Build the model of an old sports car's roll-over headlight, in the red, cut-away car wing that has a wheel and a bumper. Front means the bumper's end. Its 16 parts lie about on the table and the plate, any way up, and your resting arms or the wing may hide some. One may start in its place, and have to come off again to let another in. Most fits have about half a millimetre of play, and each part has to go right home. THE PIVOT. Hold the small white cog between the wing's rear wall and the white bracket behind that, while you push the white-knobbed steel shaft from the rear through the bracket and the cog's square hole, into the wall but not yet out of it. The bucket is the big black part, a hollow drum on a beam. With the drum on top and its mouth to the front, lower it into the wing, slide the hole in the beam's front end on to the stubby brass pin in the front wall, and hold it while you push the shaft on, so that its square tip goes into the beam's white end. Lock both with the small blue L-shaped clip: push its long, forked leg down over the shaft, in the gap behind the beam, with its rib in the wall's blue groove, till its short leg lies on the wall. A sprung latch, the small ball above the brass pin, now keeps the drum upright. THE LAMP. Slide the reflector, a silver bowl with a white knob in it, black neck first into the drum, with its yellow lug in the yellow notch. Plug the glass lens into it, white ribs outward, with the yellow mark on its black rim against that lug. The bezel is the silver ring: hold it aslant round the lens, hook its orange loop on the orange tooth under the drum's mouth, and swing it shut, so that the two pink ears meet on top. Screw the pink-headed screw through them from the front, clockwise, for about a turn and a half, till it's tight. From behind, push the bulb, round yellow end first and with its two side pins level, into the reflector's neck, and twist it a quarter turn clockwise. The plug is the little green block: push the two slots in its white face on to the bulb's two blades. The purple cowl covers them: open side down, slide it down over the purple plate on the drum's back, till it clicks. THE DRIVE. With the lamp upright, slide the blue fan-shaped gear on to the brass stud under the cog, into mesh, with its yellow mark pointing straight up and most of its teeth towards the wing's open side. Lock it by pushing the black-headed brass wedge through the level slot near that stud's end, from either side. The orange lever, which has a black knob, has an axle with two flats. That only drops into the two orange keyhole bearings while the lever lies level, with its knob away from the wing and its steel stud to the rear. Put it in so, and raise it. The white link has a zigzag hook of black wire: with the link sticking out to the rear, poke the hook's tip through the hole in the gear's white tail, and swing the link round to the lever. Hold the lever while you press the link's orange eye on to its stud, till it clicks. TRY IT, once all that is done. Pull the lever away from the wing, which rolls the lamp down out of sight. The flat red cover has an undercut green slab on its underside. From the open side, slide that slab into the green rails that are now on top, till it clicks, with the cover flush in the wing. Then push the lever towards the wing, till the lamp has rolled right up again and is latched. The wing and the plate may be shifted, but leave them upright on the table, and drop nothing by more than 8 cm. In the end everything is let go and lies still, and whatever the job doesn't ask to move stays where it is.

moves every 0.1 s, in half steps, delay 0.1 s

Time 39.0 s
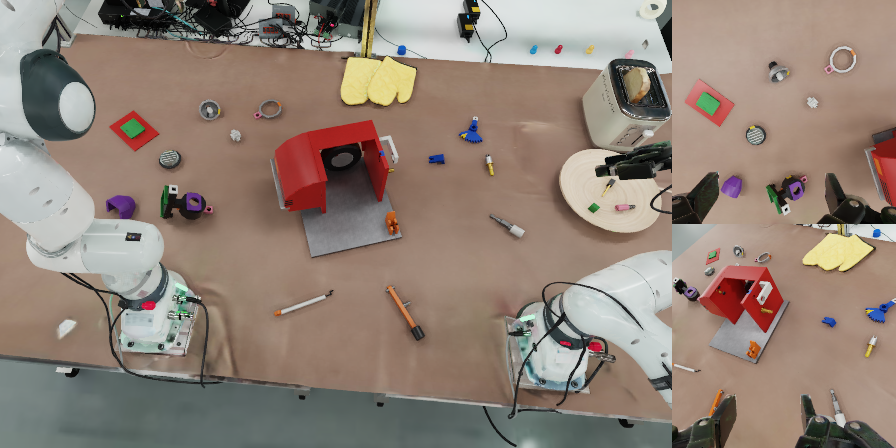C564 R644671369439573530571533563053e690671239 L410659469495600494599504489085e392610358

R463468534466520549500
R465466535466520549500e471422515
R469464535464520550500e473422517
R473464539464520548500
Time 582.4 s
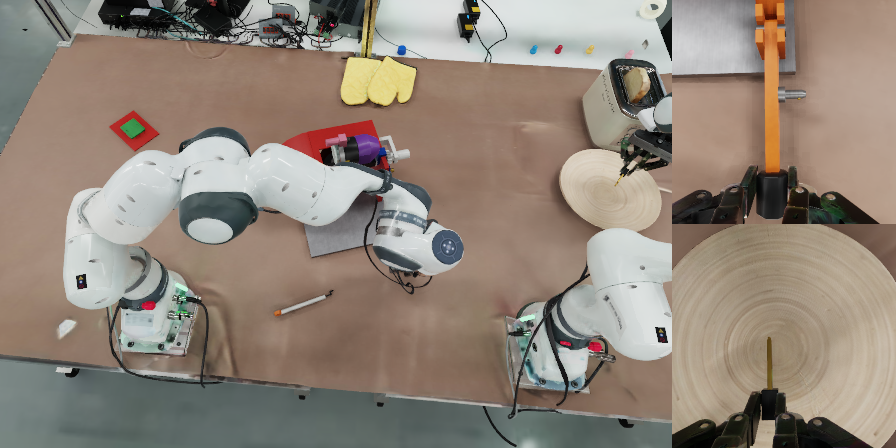C564 R729753421495599486424505565013e709632326 L561769351495597522598500521026e458646345

R496500504 L500454504461498490490
R498502504 L501450506457498490490
R498502504 L499446510457498490490
R498502504 L497444514459498490490
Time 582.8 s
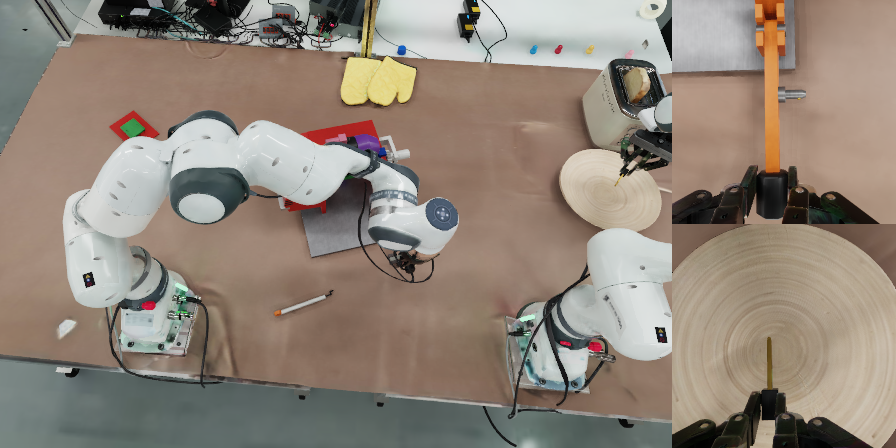C564 R729753421494599486423505564013e709632326 L561763351499600504598500521026e454642352

R496496504497504508490e520522500 L496438526475498492490
R494490505491508513490e525528506 L493430535492498497490
R491478507484514520490 L490424545504496500490
R487472513480518526490 L487418557510496503490
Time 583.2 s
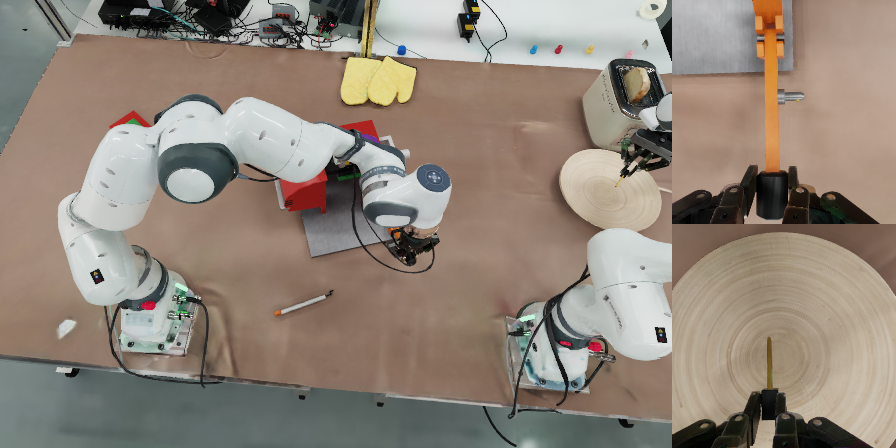C564 R728751418491598481425506565013e709633326 L560754354503600492598499521026e448638358

R480470518473522529490 L484418570512498503490
R470472521469524531490 L481420580513498505490
R462476522463526530490 L480430588513498505490
R454480520460528528490 L478438592514496505490
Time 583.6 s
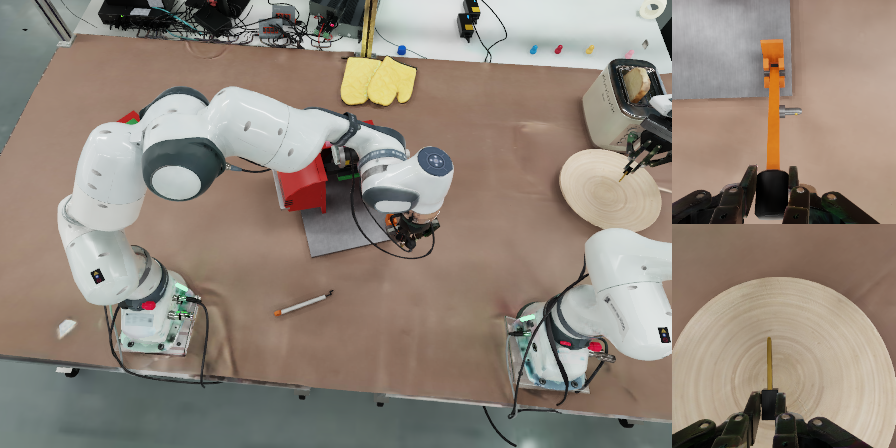C564 R724744417477593470429505570013e711637330 L558745361502600497598499521027e445633357

R446482519456530524490 L479450596514496505490
R439484516454530522490 L479460598515498507490
R433486512452530519490 L477472601515498507490
R427488511451530517490 L477480603515498507490
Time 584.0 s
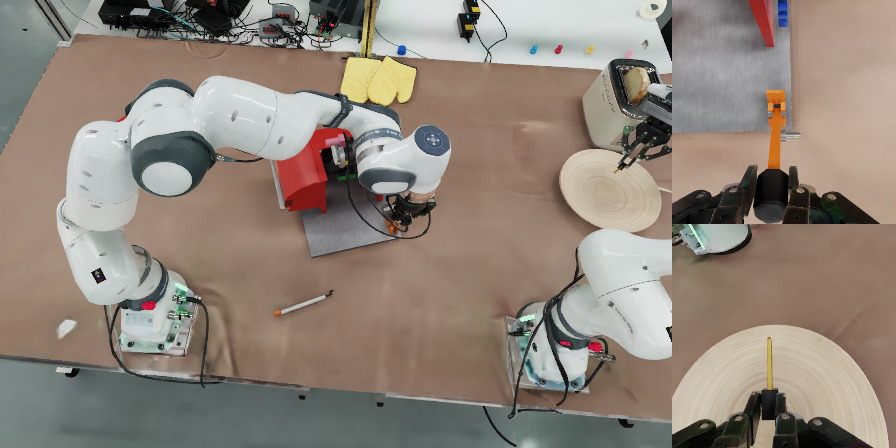C564 R714737416460579453437513577013e712644341 L555737375501600504598498521027e442630357

R421490509449530513490 L476492605515498507490
R414490508449530511490 L474500607515498509490
R441500510460522506490 L480502582513498507490
R438502508462520504490 L481510578511498507490
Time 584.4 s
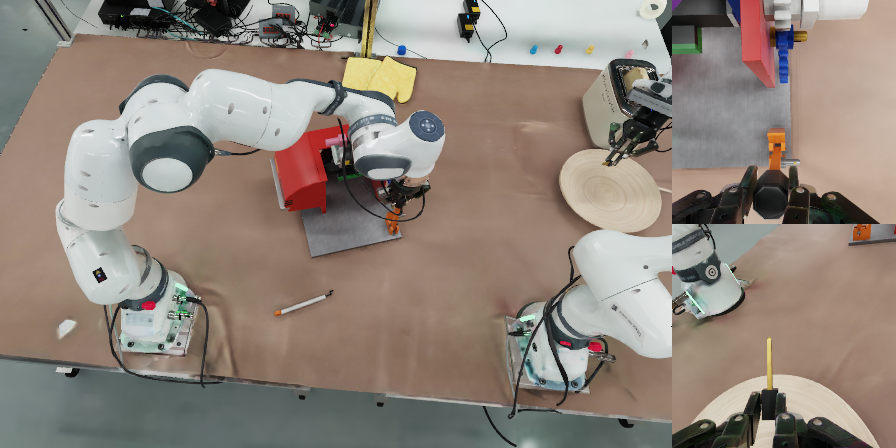C564 R703733416449565444444525579013e712649348 L553737386500600509598498521027e440630359

R432500502460522502490 L483516578513498507490
R440502502464520501490 L486514568511498505490
R432502500462520500490 L490518565509498505490
R424504499458520498490 L489520559509496505490
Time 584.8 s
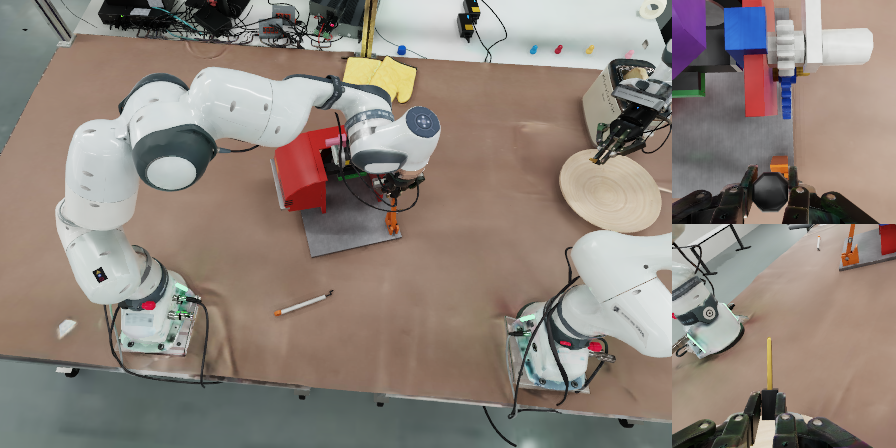C564 R693731415442554438449535579013e711653352 L550739394499599514598499520026e441630360

R428504501460518498490e485520534 L491520553506496503490
R421508497459516496490e485516532 L494514543506496503490
R415510492457516496490 L497510534504496504490
R417510490459516494490 L498508526504496504490
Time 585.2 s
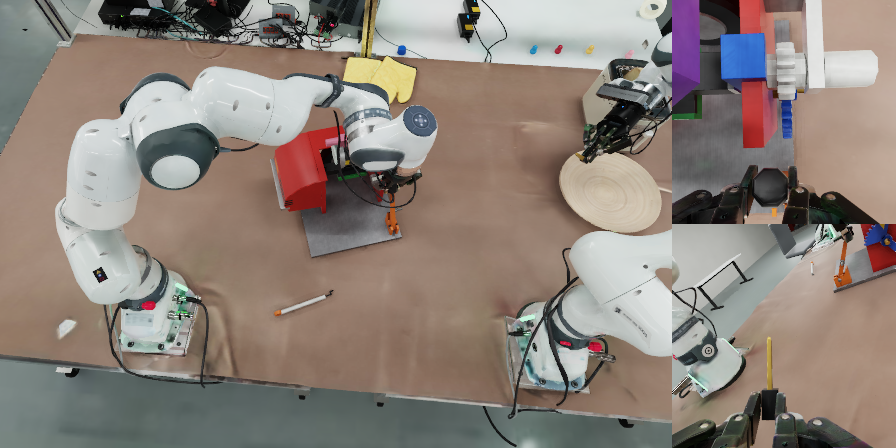C564 R682729415436542436455547576013e710654355 L549740398498599516598499520026e441631361

R410510486459516494490 L498506524502496504490
R408510484459516492490 L498506524502496504490
R408514486459516492490 L498506524502496504490
R405518489461518490490 L498506524502496504514
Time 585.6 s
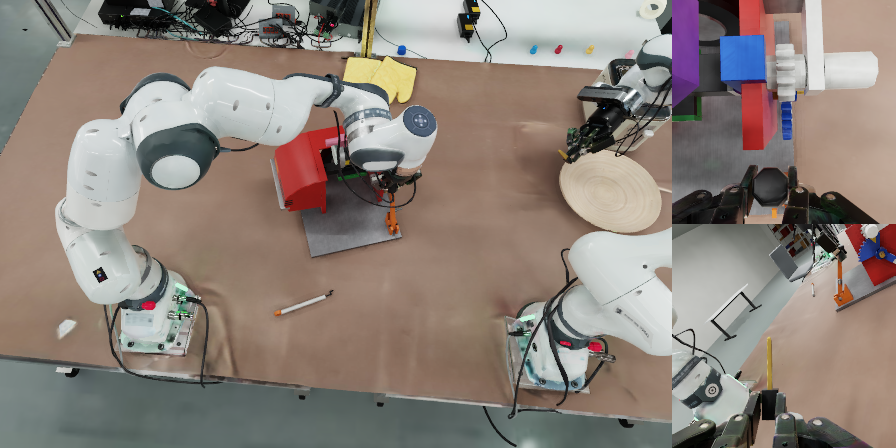C564 R668726413431528433459561568013e709655357 L549740398498599516598499520026e441631361

R401520489461518488490 L498506524502496504508
R398518487460518486490 L498506522502496504508
R398518483460518486490 L501506512
R398518481460516484490 L503510490
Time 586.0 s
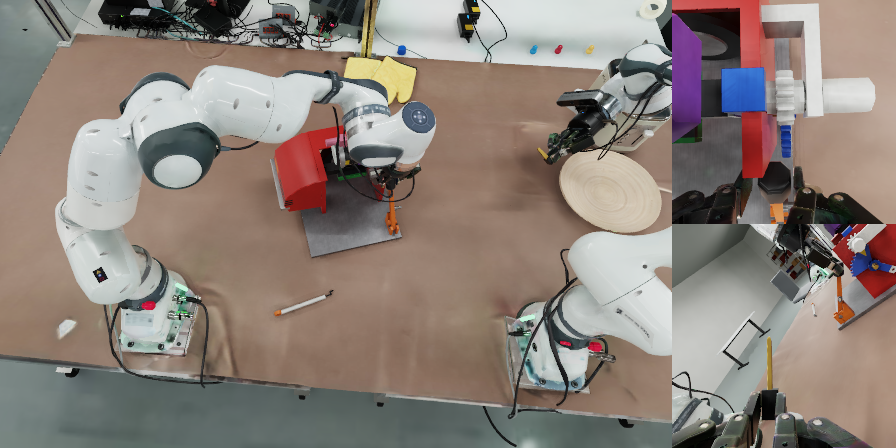C564 R655726413426518435464571561013e708655357 L548740404498598519598498521034e441631361

R398518481462516481490 L504514476
R426518483470512483490 L503514472
R424520483472512480490 L503506470
R422520483470514481490e464456505 L505498469
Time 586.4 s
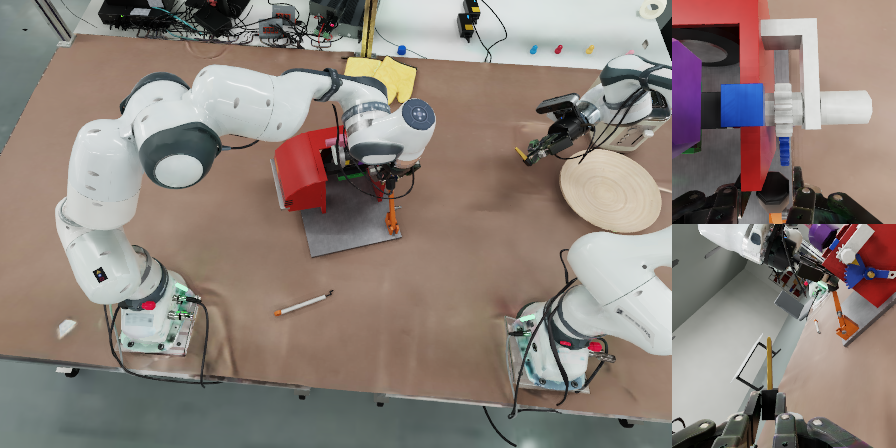C564 R640726411422509438469581550013e707653358 L548739405498598519598498521034e441632362

R410520482468518479490 L505490467
R426522481472512480490 L505490465
R422524479474512480490 L504478461
R418524482472514479490 L504466459
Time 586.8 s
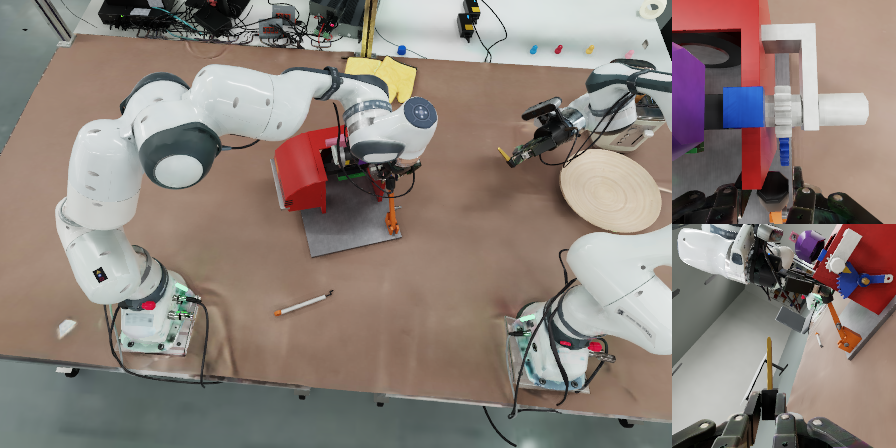C564 R628726410418503442474587542013e704650359 L548738405497598520598499521034e441631361

R408526482470518479490 L506452457
R428526481474514480490 L504454457
R426526479474514480490 L504452453492506501506
R420526481474514480490 L501454448488514501506
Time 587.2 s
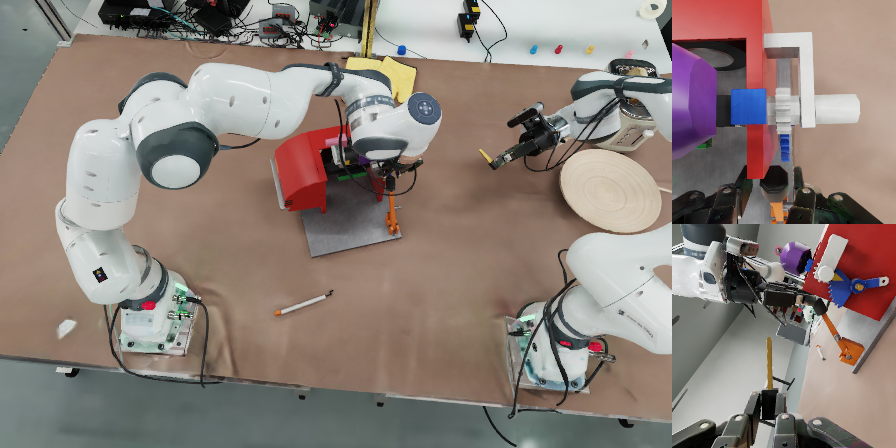C564 R616727409414499448479592533013e702648359 L549733405496598520598500520034e440630361

R410528482472516479490 L499456444486518501506
R424526481476512480490 L493468444484514503500
R422530479476514480490 L482478439482516506500
R418530482476516480490 L476486432480520506500
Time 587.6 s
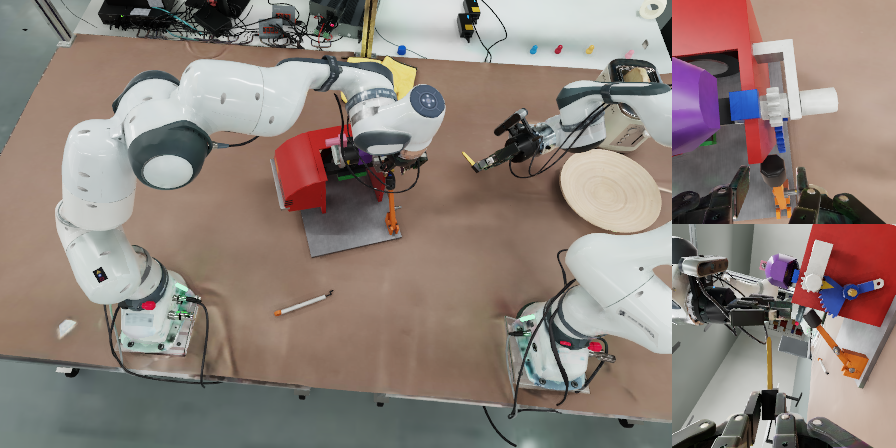C564 R605729407411497455484596525013e699646360 L549727403497598520599501510040e439629360

R410534482474518478490 L471488424479526508500
R428530481478514480490 L471492428480520506500
R426534479478514480490 L463496421479520508500
R424538481478518480490 L456500412479522508500
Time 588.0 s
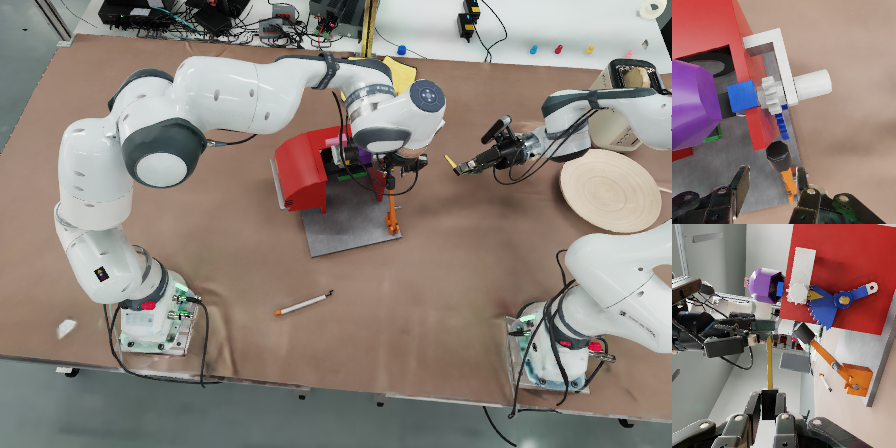C564 R594731407407496463489598517013e697645361 L549725400497599517600504498040e437627359

R416542482476520480490 L449500402479526508500
R434540480480514482490 L454500412480520506500
R434546478482518482490e463482511 L445502405481522508500
R430552482482522484490e467490515 L440506397481524508500
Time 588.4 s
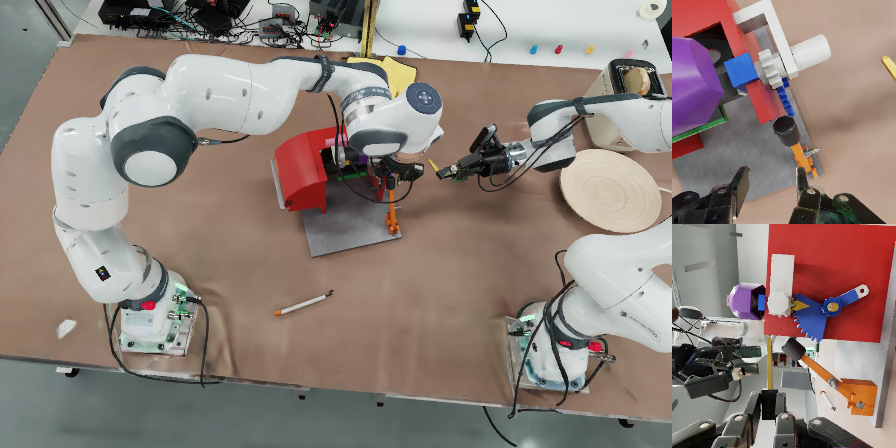C564 R581734405404497474494600508013e694644363 L545724392495599512598507483040e434625358

R424560483484526483490 L434508390479528508500
R428566477489528487490 L427512380479530508500
R432570478493530493490 L424514376481530508500
R438570482496532496490 L422516377481530508500
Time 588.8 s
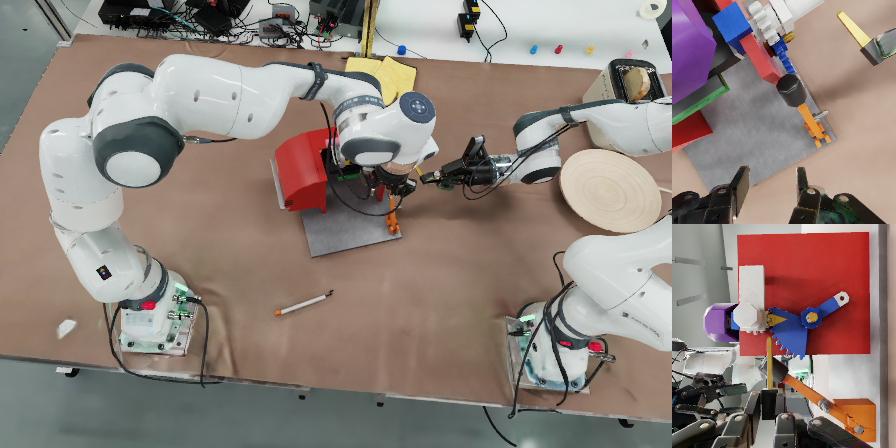C564 R571741405401501489500600503013e692645365 L538726381492599506594510467040e430621355

R442560485496524500490 L424518376480530506500
R445550489496514502490 L424522378480530506500
R445542493496508504490 L425524382482530504500
R456532498 L439518405484520503500
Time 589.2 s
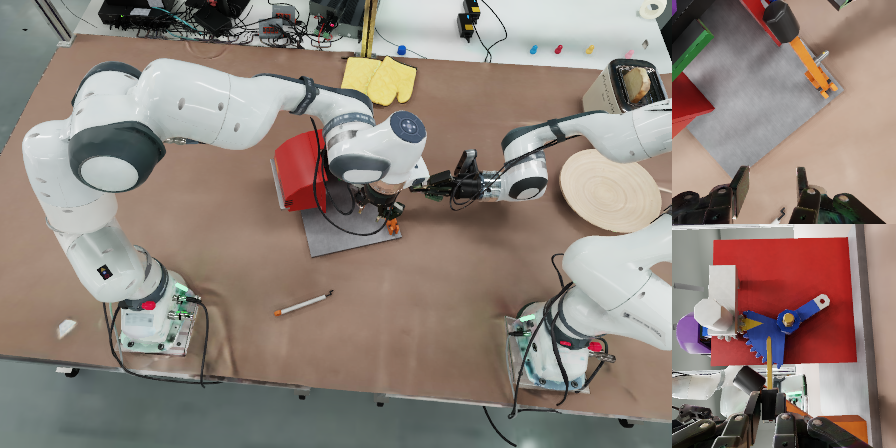C564 R565746403400501499501600502013e692649368 L531728370489599503587511452040e427618352

R458526502 L439520407484520503500
R460522504 L439522403484522503500
R458520504 L436526395482526504500
R464520503 L446522411486518501500
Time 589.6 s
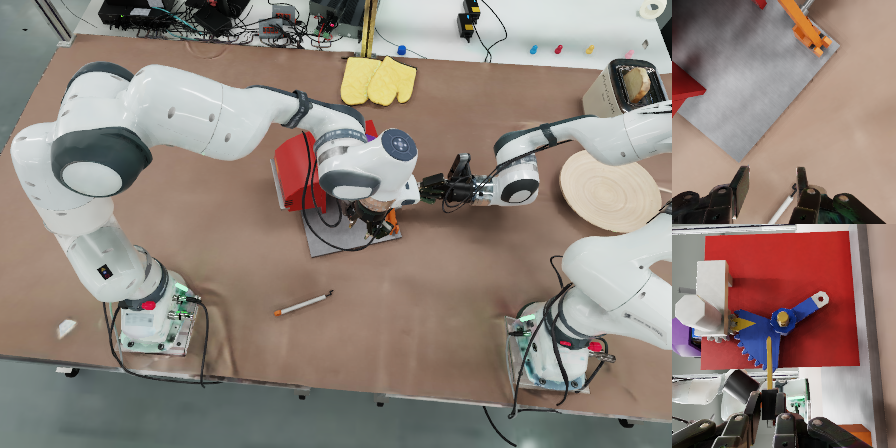C564 R560748403400499501499600502013e692653371 L524731360486599500579511439040e424616349

R472520501 L444524411486520501500
R480522500 L439526409484522503500
R486522501 L437528405482524504500
R488522501 L437534401482528506500
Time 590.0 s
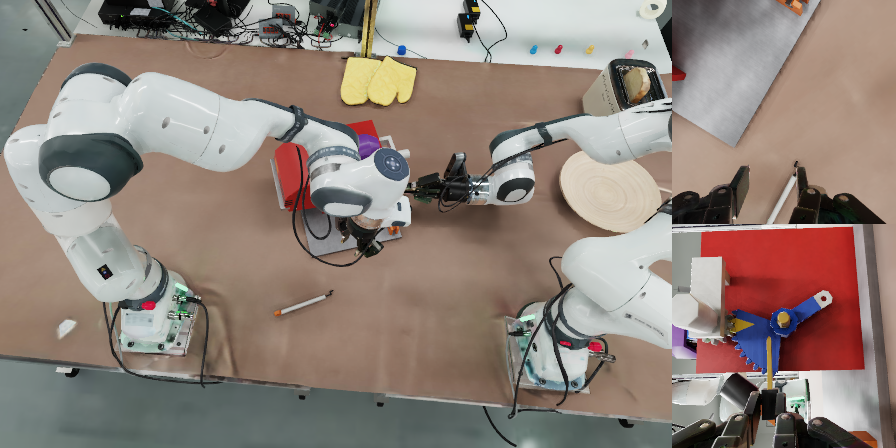C564 R558748403400499500499600502013e691654372 L519735350483598497569510428040e422615347

R488520501 L439534407482530506500
R488520499 L444532415484528505500
R488520499 L451530424484526503500
R488520499 L460528433484522503500
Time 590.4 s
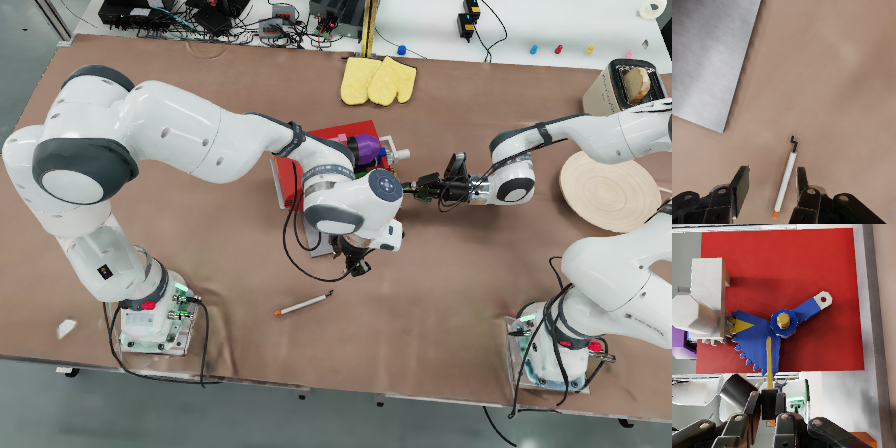C564 R558748403400499500499600502013e691654372 L512741341478597495553508416040e422615346

R488520499 L464526439484518503500
R488520499 L471522444486514503500
R488518499 L475522446486510503500
R490514499 L479520448488506503500
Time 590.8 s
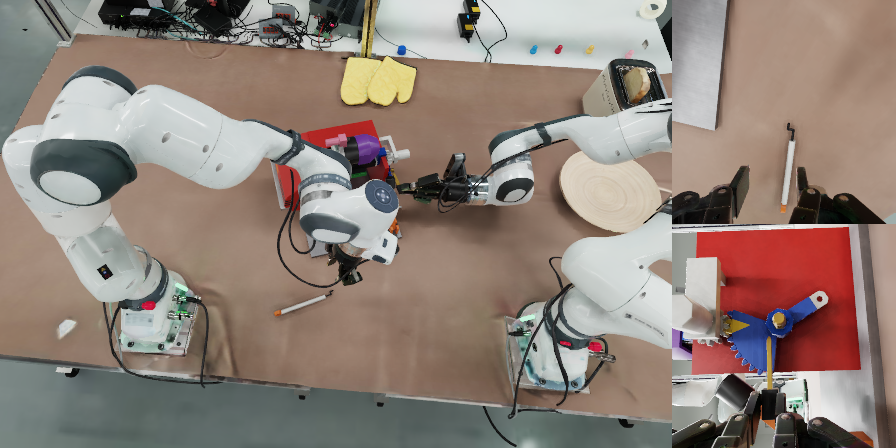C564 R558749403400500501500600501013e691655372 L509743338476597495544506410040e422615345

R494508501 L483524449486508503500
R500504502 L485526451486510503500
R504502502 L486530453486512505500
R506502501 L486528455486508505500
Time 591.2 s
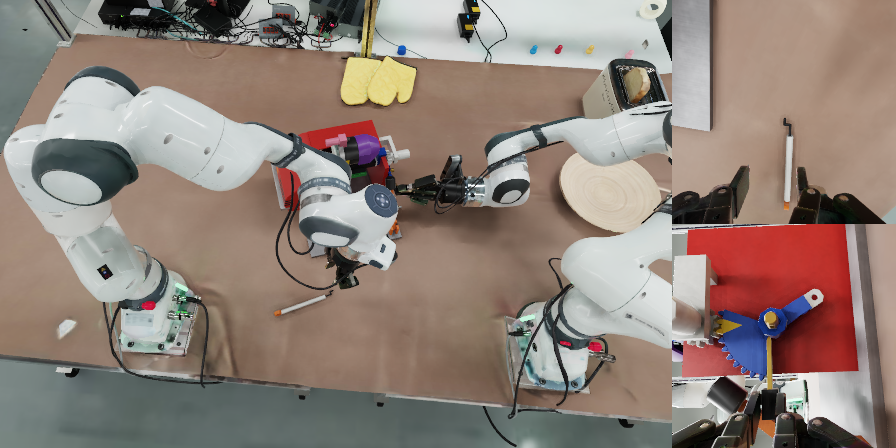C564 R556750403400499501499600501013e691658374 L508744336475597494538504407040e423615346

R506500499 L490522459488504503500
R506500497 L493516463490500503500
R506500497 L495512464492498501500
R506500497 L495508466494496501500
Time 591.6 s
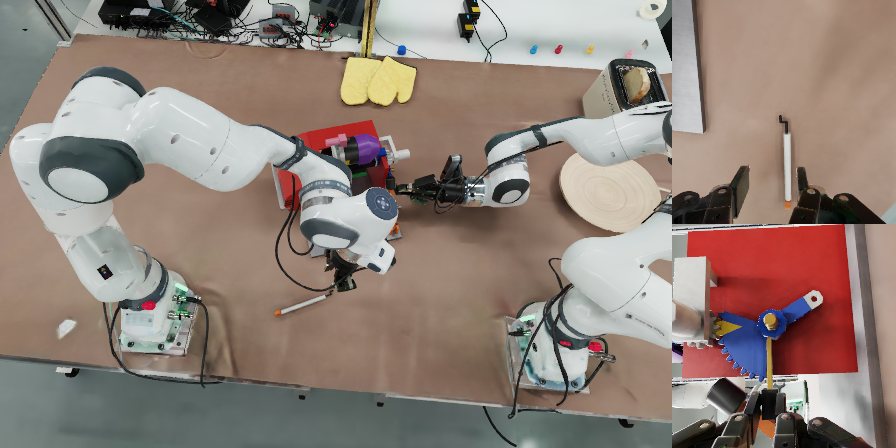C564 R556750403400499501499600501013e691658374 L507746335473596493534503406040e424616347

R506500497 L495508466494496501500
R506500497 L495508466494496501500
R506500497 L495508466494496501500
R506500497 L495508466494496501500
R504498498 L495508466494496501500
R504498498 L495508466494496501500
R504498498 L493508469494496503500
R504498498 L494508474494496503500
R504496498 L495506484
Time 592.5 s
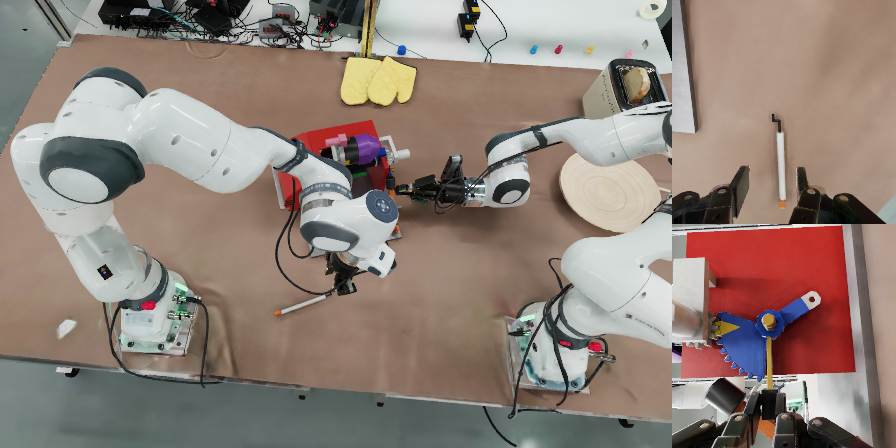C564 R556751403400499501499600501013e691658374 L507747332473596492533501406040e424616347

R502496498 L495504490
R502496498 L497502492
R502496498 L497500492
R502496498 L497500492
R502496498 L497500492
R502496498 L497500492
R502496498 L497500492
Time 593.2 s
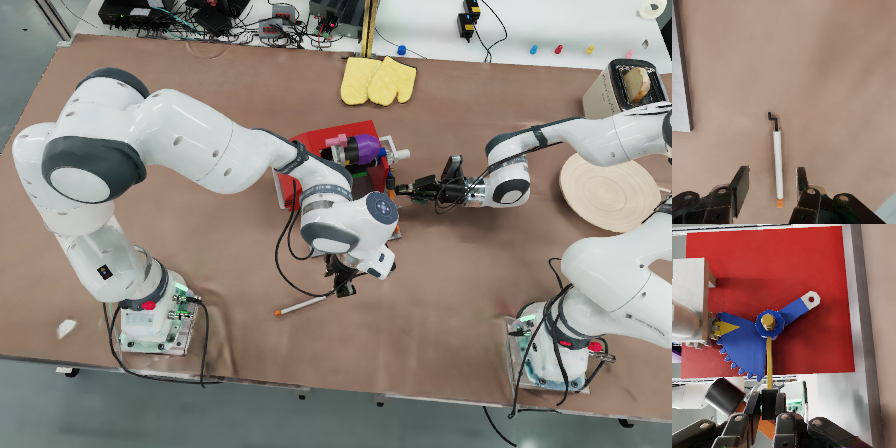C564 R556751403400499501499600501013e691658374 L506747332472596491533501406040e425616347

R502496498 L497500494
R502496498 L498500496
R502496498
R502496496
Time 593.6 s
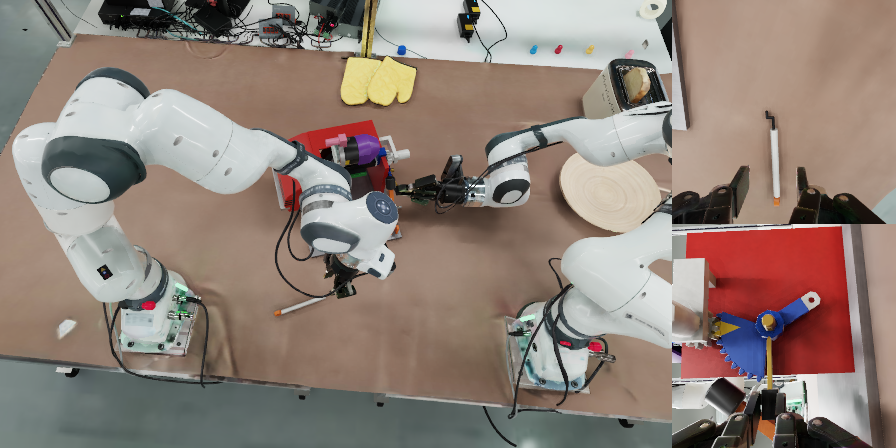C564 R556751403400500501500600501013e691658374 L506747331472596490534500406040e425616347

R502496496
R499498494
R499500494
R499500494
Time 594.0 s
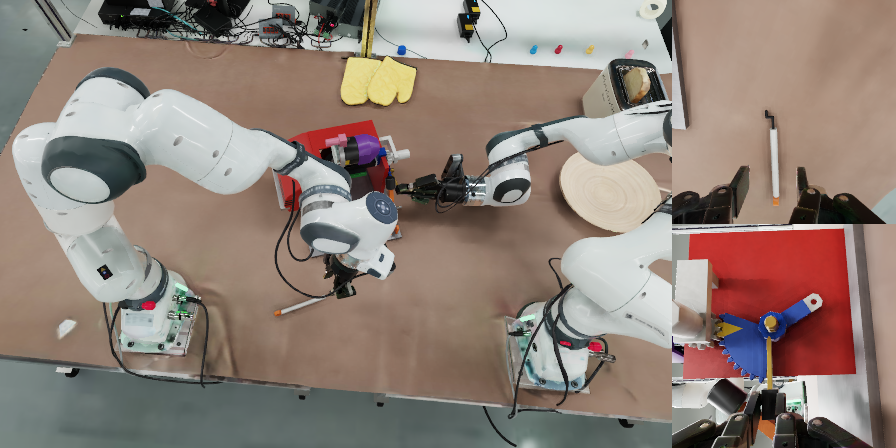C564 R557750404400500501500600502013e691657374 L506748331472596490535500406040e425616347

R499500494
R499502494496498500490 L496512500502500500488
R500506496 L492524501502500500488
R500506496 L484546501502500500489
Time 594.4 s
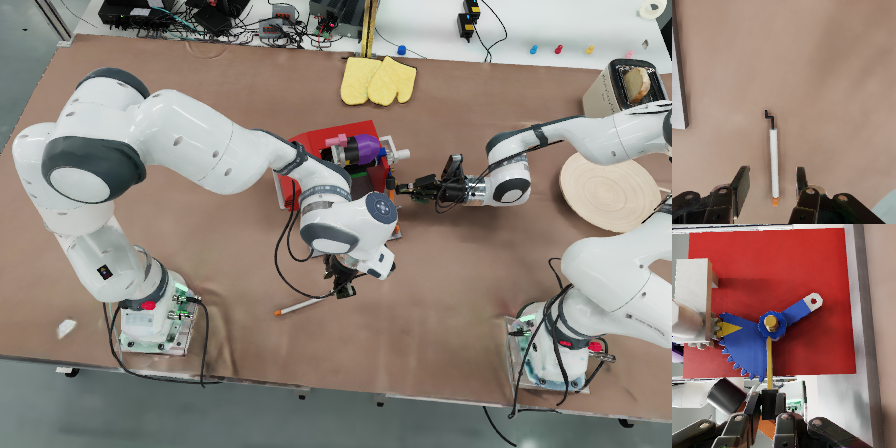C564 R556750403400500501500600502013e690657374 L506748331472596489535500406034e425616347

R500504498 L480562502
R500504500 L478574504
R500502502 L479576508
R500502504 L483570510
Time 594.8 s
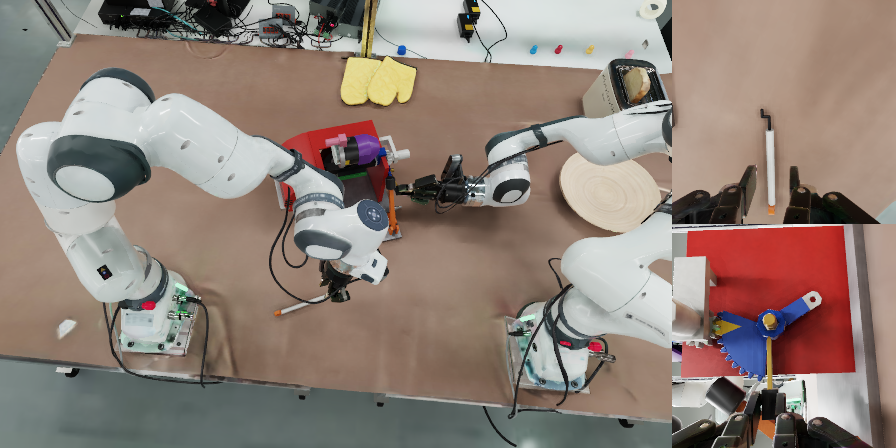C564 R556751403400500501500600501013e690657374 L503755329473596488537499407028e426617348

R500502504 L491552511
R501502506 L495542513506504499500
R499502508 L497534512506504499500
R499502508 L495532514506504499500
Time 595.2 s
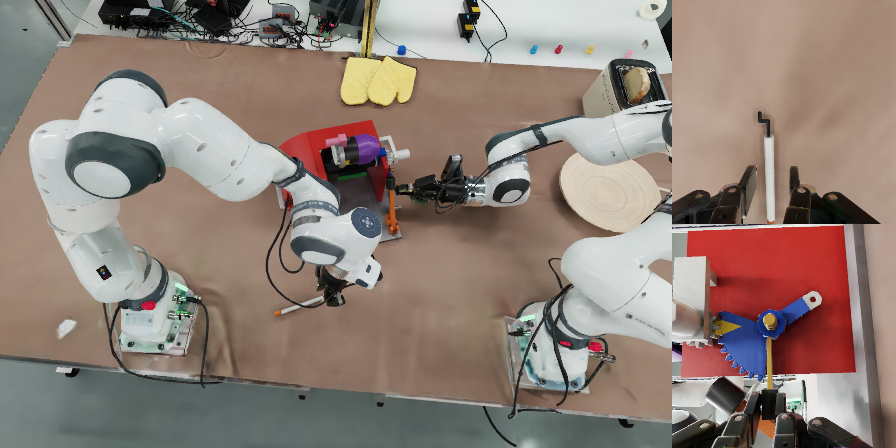C564 R556750403400500501500600502013e690657374 L501763329473595488537499407028e430619350

R499502510 L495530513506504499500
R499502508 L497526514506504499500
R497504510 L499518512506504499500
R497504512 L501514512506504501500
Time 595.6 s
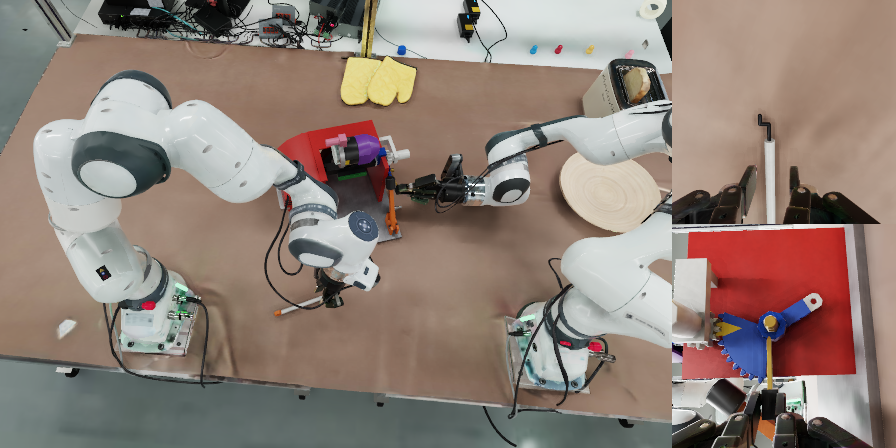C564 R556750404400500501500600502013e690657374 L500766329473596488537499407028e431620351

R496504516 L501510514506504501500
R496504518494498503490 L503508514504504500500
R496504518494498503490 L503508514504504500500
R496504516494498503490 L503508514504504500500
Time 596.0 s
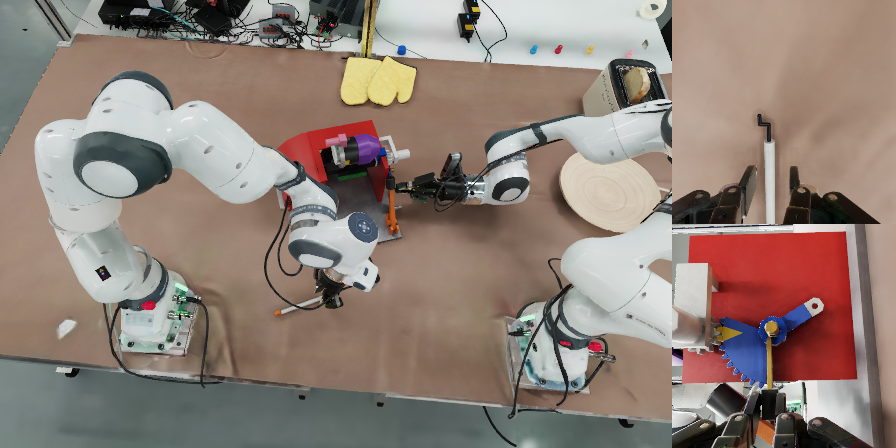C564 R556750405400500501500600502013e690657374 L499766329473596488538499407028e431620351

R497506514494498501490 L503508514504506500500
R497506514 L503508514504506500500
R497506514 L503508514504506500500
R497506514 L503508514504506500500
R497506514 L503508514504506500500
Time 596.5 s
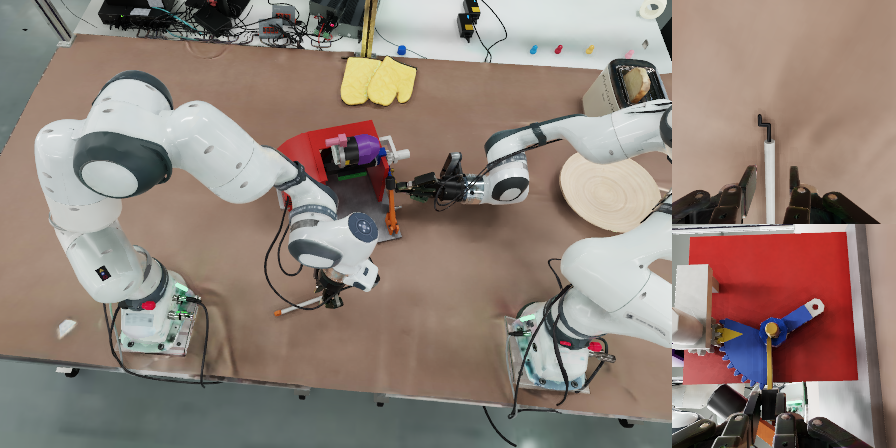C564 R556750405400499501499600502013e689657374 L499766329473596489537499407028e431620351

R497506514 L503508510
R495506514 L503506506
R495506514 L504504502
R495508514
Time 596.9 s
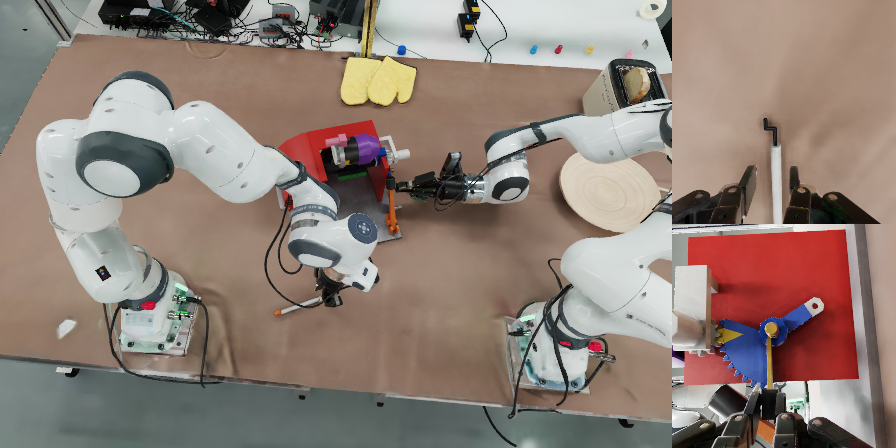C564 R556750405400499500499600500013e689657374 L499767330473596490535501406028e432621351

R495508514 L504498500
R495508514 L504498502
R495508514 L504496502
R495508514 L504496502
R495508514 L504496502
R495508514 L504496500
R495506514 L504496502
R495506514 L504496502
R499508506 L504500500
R502508500 L502504500
R502508500 L500512500
R502508498 L498520498502498502500
R502508500 L496526496
